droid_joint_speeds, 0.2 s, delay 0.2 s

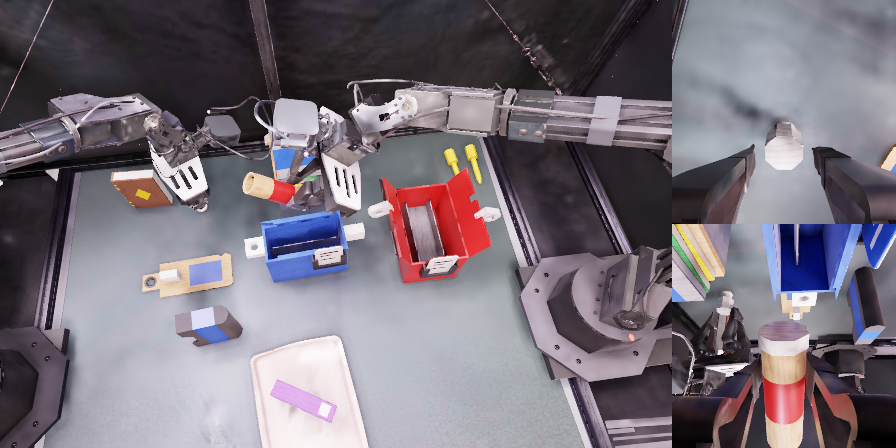R joints -31 3 16 38 37 -55, 193 -15 198, -1 72 -70, -100 0 1, 29. L joints 44 20 9 1 59 17, 302 167 53, 0 -1 -100, -91 -41 0, 40. Camera -122 -38 732, 43 -6 -90, -14 -99 0

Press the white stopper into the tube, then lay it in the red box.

[0.00, 0.00, 0.00, 0.00, 0.00, 0.00, 0.67, 0.01, 0.04, 0.04, 0.00, -0.09, 0.01, 0.25]
